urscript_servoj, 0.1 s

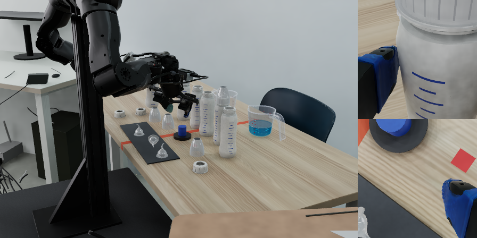R joints -3 34 -28 108 33 -1 -56, 244 -87 111, 39 35 -85, 52 -85 -11, 49. L joints 20 -37 17 79 -23 -5 -34, 278 201 140, 94 -32 -13, -33 -94 -11, 47. Camera -270 -1127 508, 42 84 -34, 90 -45 0
servoj([-0.0459, 0.5859, -0.4842, 1.8830, 0.5685, -0.0197, -0.9763]) # right
rq_move(119) # right
servoj([0.3527, -0.6454, 0.2901, 1.3789, -0.3942, -0.0863, -0.5874]) # left
rq_move(124) # left

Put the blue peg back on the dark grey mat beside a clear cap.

servoj([0.0657, 0.4469, -0.6290, 1.7351, 0.3840, -0.0583, -0.9519]) # right
rq_move(122) # right
servoj([0.1076, -0.5526, 0.3182, 1.1348, -0.4242, -0.1943, -0.6059]) # left
rq_move(177) # left
